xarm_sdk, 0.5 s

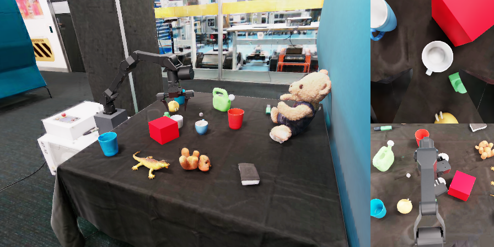R 484 -11 87, 12 -17 -98, -91 -42 -3, 80. Camera 1005 -913 536, -42 79 -46, 90 44 -7
arm.set_servo_cartesian([483.6, -10.8, 86.8, -178.0, -11.5, -65.4])
arm.set_gripper_position(786)

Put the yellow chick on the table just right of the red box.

arm.set_servo_cartesian([415.4, 106.4, 97.8, -180.6, -15.7, -69.8])
arm.set_gripper_position(847)
